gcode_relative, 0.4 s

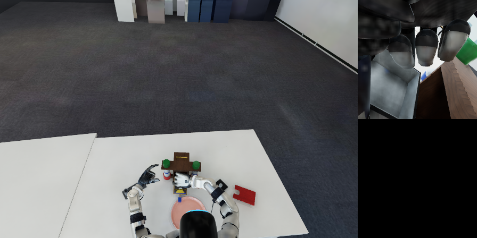R 350 21 101, 52 -4 -86, -7 -100 1, 66, tips -20 -55 127, -19 -140 123, -1 -82 78, 13 -84 73, 29 -89 66. L 348 144 198, 18 -88 44, 98 11 -18, 74, tips 12 42 135, 11 137 134, 20 80 82, 32 83 75, 44 86 63. Camera -127 66 1125, 68 -3 -73, -1 -100 3

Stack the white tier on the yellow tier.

T1 G91 G1 X-2.8 Y0.8 Z-1.5 A-0.3 B1.4 C0.6 S23.8
T2 G91 G1 X0.0 Y0.0 Z0.0 A0.0 B0.0 C0.0 S76.8
